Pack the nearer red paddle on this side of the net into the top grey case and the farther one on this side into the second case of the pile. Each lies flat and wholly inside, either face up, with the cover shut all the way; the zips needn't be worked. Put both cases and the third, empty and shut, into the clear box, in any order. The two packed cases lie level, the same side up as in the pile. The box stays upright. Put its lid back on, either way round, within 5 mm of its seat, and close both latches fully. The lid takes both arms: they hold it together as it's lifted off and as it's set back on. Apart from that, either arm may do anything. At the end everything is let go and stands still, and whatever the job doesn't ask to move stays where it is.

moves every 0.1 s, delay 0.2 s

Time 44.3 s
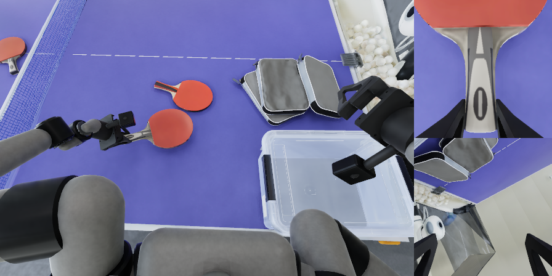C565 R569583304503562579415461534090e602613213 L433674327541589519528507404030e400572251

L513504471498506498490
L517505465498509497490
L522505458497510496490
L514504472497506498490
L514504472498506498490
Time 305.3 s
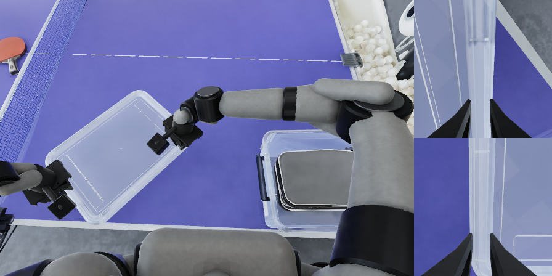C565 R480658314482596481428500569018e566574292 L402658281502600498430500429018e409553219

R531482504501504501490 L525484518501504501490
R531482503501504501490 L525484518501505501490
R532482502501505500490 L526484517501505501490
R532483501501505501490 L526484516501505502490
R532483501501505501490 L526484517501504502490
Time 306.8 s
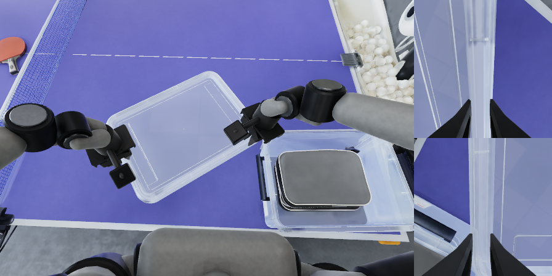C565 R530640310478597486448500585017e596554254 L446640298502600498414501449018e408551229

R534492489501504500490 L532494507501505501490
R534493489501504500490 L532495506501504501490
R533495488501504500490 L532497505501505501490
R533496487501504499490 L531497504501505501490
R519496492 L519498504501503501490
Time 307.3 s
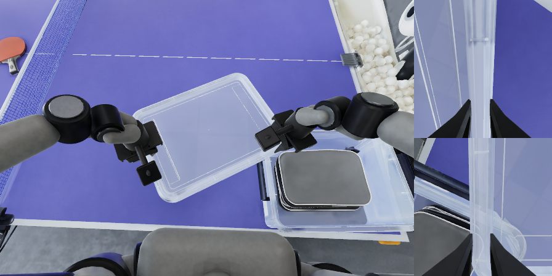C565 R547638304476596488457500590017e599552237 L462639299502600498410501457018e409550239

R521497492501502499490 L520498504501503501490
R526497490501503500490 L526498503501504501490
R534497486500504500490 L534498504501505501490
R534497485500504499490 L534498504501505501490
R534497485500504499490 L534499503501505501490e515495530
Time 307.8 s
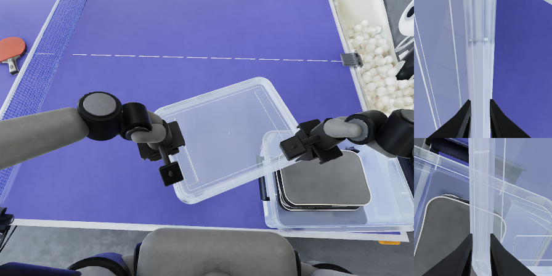C565 R561638298475596491463499593017e599551224 L475638300501600499407500464018e411550249

R533497484500504499490 L534498502501505501490e518494529
R533496485501505499490 L534498503502505500490
R533496485501505499490 L534499501501505500490
R533496485501504500490 L535498502501505500490
R531497483501504500490 L535498500501505500490
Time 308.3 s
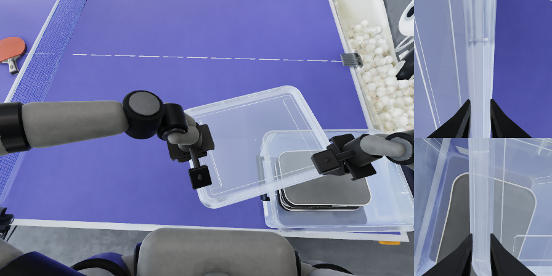C565 R577638288475596492472500596017e596551211 L492638299500600499404500473019e418549264

R530498481501504500490 L534499498501505500490
R532498481500504499490 L534499497500505500490e525497524
R531497481500503499490e493496488 L534499497500504500490e527497523
R530497482501504499490 L534499497501504500490
R531498480501504499490 L534499497502505500490
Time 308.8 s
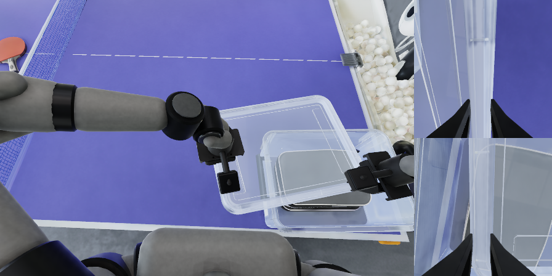C565 R592638278474596495481500598017e592552201 L509638296500600498402500482019e429550277

R530498480501504500490 L534499497502505500490
R530498479501504500490 L534499496501505500490
R530499479500504500490 L534499495501505501490
R530498480500504499490 L534499495501504501490
R529498480501504499490 L534499496501504501490
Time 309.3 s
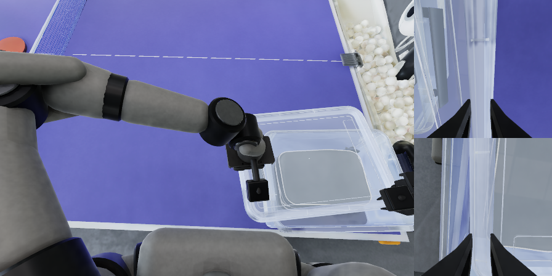C565 R609638266473596497490500599018e589551197 L528638292501600499400501492018e444552287

R529498481501504500490 L534498495501504500490
R526505483501503500490 L530505496501504500490
R521510487501503500490 L524511497501503501490
R516512492 L519513499500502501490
R509505499 L510507502
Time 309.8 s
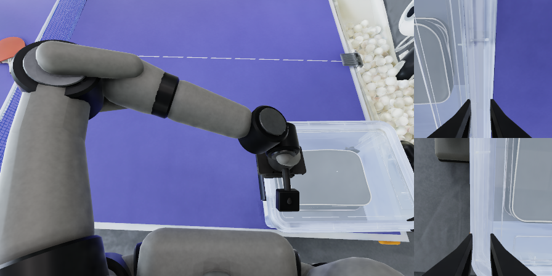C565 R621639256473596499497500600018e589551197 L542640288500600499400500499018e456555293

R503506503 L503509504
R501509505 L499512505
R499511504 L499513506
R500508505 L500511506
R501506505 L500509506
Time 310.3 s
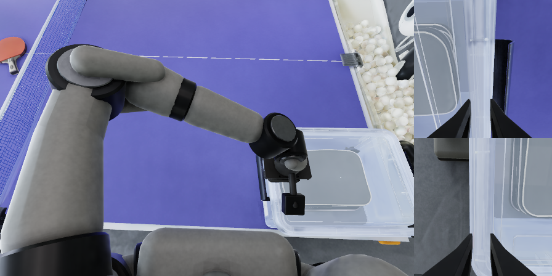C565 R624645253473596500499500600018e591551200 L545644286499600498400499501018e462558295

R500506504 L499509505
R500504503 L499506505
R500505503 L499506505
R499508503 L499508504
R499508502 L499509504
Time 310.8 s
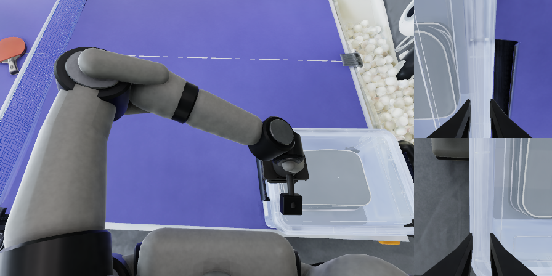C565 R624647254473596501499499600018e592551202 L546647287500600498400500501019e463560295

R498507500 L498507503
R499504499 L499503503
L499501504
L499501504
L499501504
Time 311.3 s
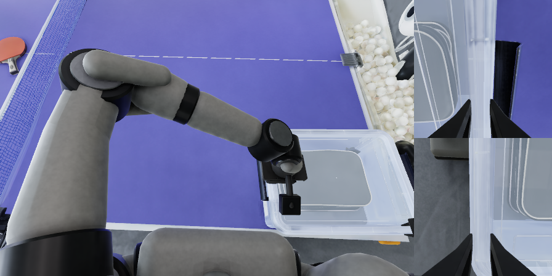C565 R624649254473596501499498600017e592551203 L546649287500600498400500500018e463561296

L499501503
L500501503
L499501503
L499501503
L499501503
L499501503
L499501503
L499501502
L499501502
L499500502
L499500502
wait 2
R500500501
R500500502 L499500501
R500500502 L498500500501498500490
R500500503499499499490
R500500502
L499501498
L499501498
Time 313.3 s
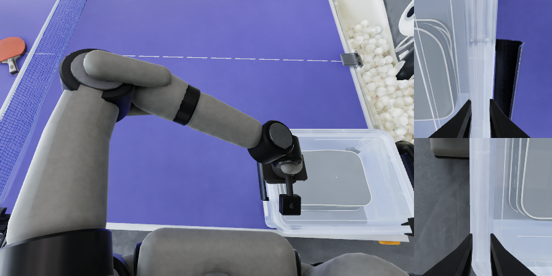C565 R624649255474596501498498600017e593551203 L546649287500600500400500499017e463561296

L499501498
L499501498
L499501498
L499501498
L499501498
L499501498
L499501498
L499501498
L499500498
L499501498
R500500501500500500520 L499501498499500500520
R500500500500500501520 L499501498499500500520
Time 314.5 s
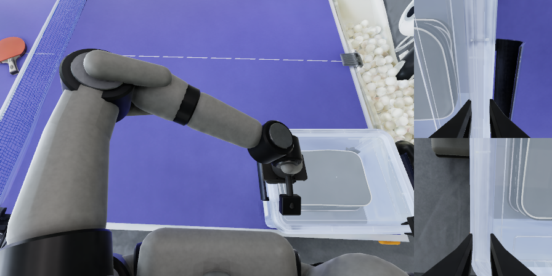C565 R624649255474597500498499600017e593551203 L546649287500600500400500499017e463561296

R500500501500500501518 L499500498499500500518
R499500503 L500500498499500499504
R499500504 L501500497
R499500503 L501500496
R499500504 L501499497
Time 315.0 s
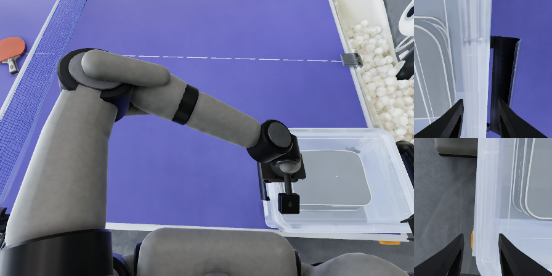C565 R625649254475597498497501600035e593551204 L545650288500600500400500499034e461560295

R503487509502501499500 L496485496
R508474514502501498500 L492471495499501498500
R516475524503502496489 L480477493500500496466
R525484530504503494489 L470491492500501495466
R523492528503502495493 L469502491499501495479
R524494530503502494490 L482507496499500497500
R525497531503502494490 L493512496
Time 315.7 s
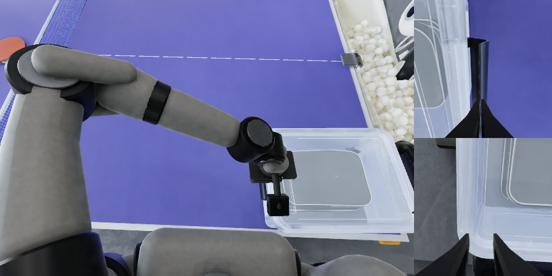C565 R631642263481598497494502600024e594551207 L535644287506600500400506498000e452556292

R527497534504502493495 L496516495499501499500
R519497526504502495500 L499511495
R519498525503502495494 L500514498
R525500528503502494494 L503518500
R527499532504502493500 L501522497
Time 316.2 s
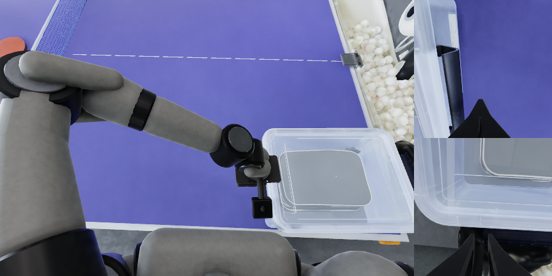C565 R640642274490599497494502600012e598552217 L532650286508600500400508498000e448558291

R520509529504501495496 L503511497
R519517524503502496500 L502502497
R513528514502502498500 L502498499
R506533509503502499500 L502498499
R504521504503502499500 L502498499
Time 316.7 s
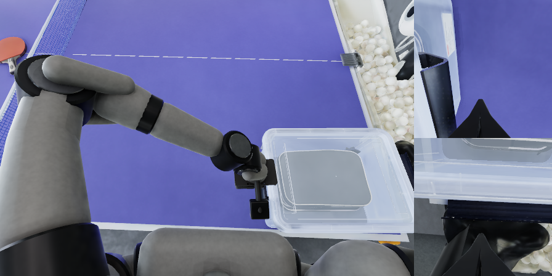C565 R649648285498600498495502600000e601555229 L532656286508600500400508498000e450561293

R499506501 L508498499
R491499501 L514498500
R489497501 L514497499
R489496502 L510495499
R489495502 L512491499
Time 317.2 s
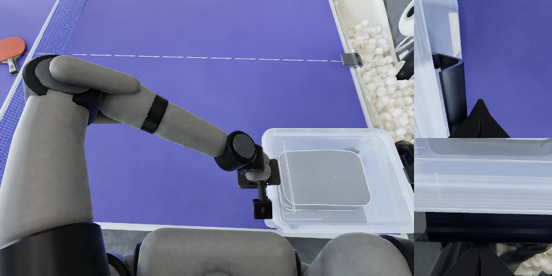C565 R650654286501600500497500600000e602556232 L534657286507600500400507498000e452562294

R487493501 L515488499
R486494501501499503500 L517486499500501497500
R485495502501499503500 L519486500501501496500
R483496502501499503500 L519488499501501496500
R483496502501499503500 L515491499
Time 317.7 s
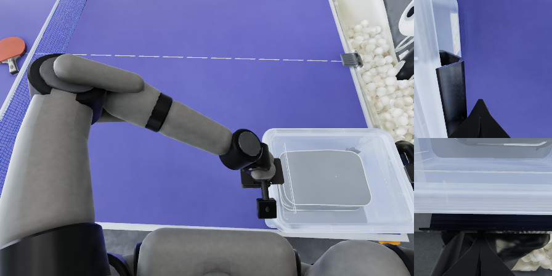C565 R648651285503600500498500600000e601554228 L536654286506600499400506498000e453562294

R485497502501500503500 L509494499
R487498501 L511493500
R492496501502501502500 L511493500
R491497502502500503500 L511493500
R491498505502499503500 L510493500
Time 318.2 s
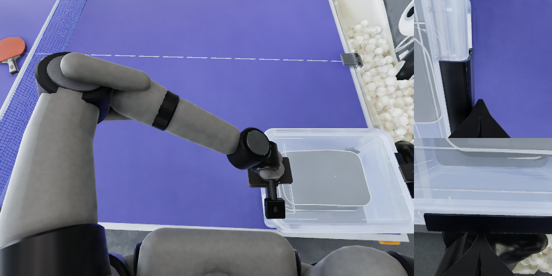C565 R644650285502600499497501600000e600553225 L540653286506600500400506498000e455561295

R490498505502499503500 L510493500
R497498505502499503500 L503492500
R504498506502499503500 L497492499
R501475506502500503500 L501469499
R497452506503502501500 L504450499
R489437506505502500540 L513441499500501501540
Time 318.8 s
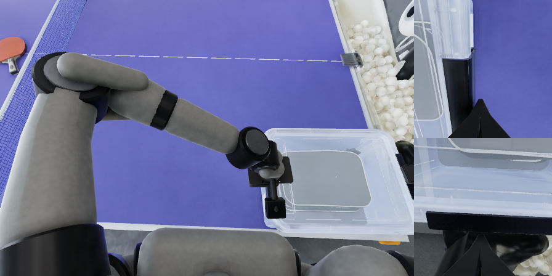C565 R643648284500600496495504600000e600553223 L540649286509600500400509497000e455559294

R484438503505502500540 L515448497499501502540
R490463502504502501540 L510470496499501501540
R500483503504503501521 L502490496499502501522
R503497501502503501508 L496502495498501502508
R503498501502502501500 L497502496498501502500
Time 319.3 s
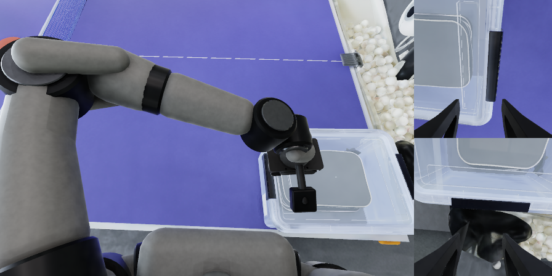C565 R637627286501600499494501600048e597550213 L546628287511599502401511498048e453552291

R503498501502502501500 L497502496
R503497501502502501500 L497501496
R501497502 L498501496
R501498501 L499500498
hold
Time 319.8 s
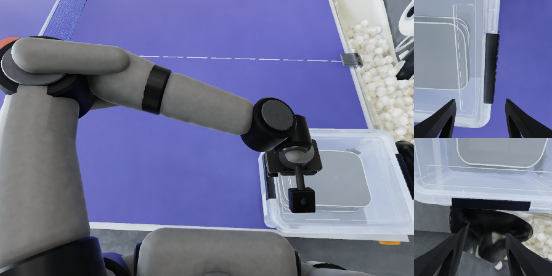C565 R638627285500600499495501600050e597550213 L546628287510600501400510498049e453552291

hold
hold
hold
hold
hold
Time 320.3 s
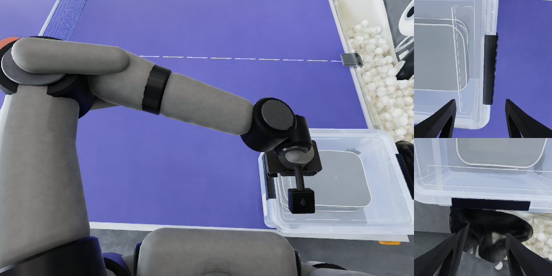C565 R638627285500600499496501600050e597550213 L545628286509600500400509499049e453552291

hold
hold
hold
hold
hold
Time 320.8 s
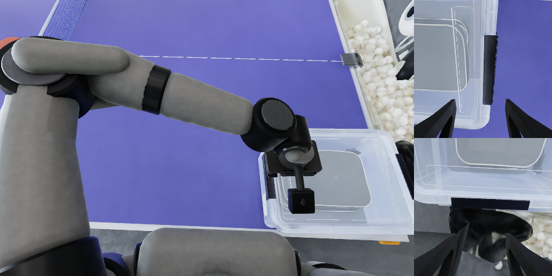C565 R638627286500600499496500600050e597550213 L545628286509600500400509499049e453552291

hold
hold
hold
hold
hold
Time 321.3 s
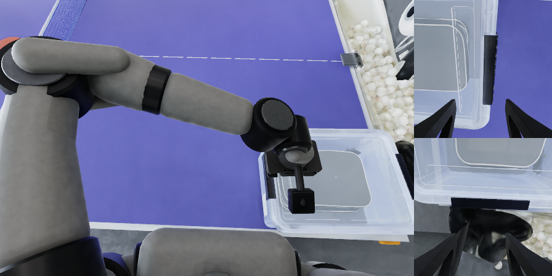C565 R638627286500600500496500600050e597550213 L545628286509600500400509499049e453552291

done
